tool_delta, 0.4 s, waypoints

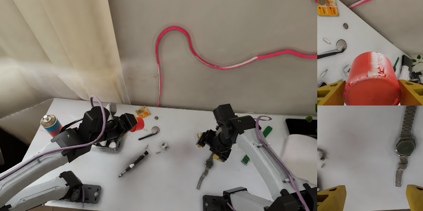R 215 753 263, -23 97 2, 82 21 -53, 64. L -90 680 339, 66 55 52, 57 -81 15, 54. Camera 878, 2 85 53, 100 -2 0

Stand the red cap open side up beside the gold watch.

R484453454525482501508 L483539503467505512459
